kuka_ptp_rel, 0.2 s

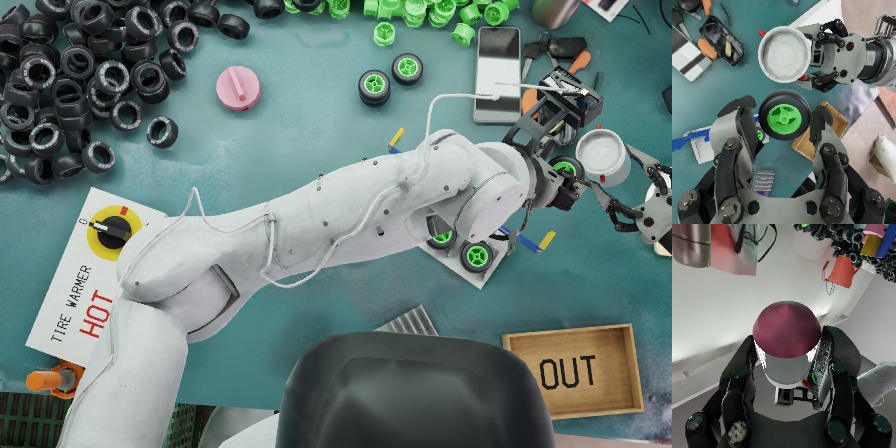R joints 0 -17 -43 -84 143 6 51, 458 -315 213, 70 70 -15, -70 64 -31, 60. L joints 22 -96 -25 -79 24 31 -60, 422 -230 299, 27 -61 -74, -64 -69 33, 49. Camera 167 31 1299, 17 1 -99, 7 -100 0

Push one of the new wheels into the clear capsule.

R: GRIP(19.0)
L: PTP_REL {A1 -0.03, A2 0.09, A3 0.12, A4 -0.17, A5 0.10, A6 0.01, A7 0.05}
L: GRIP(6.8)
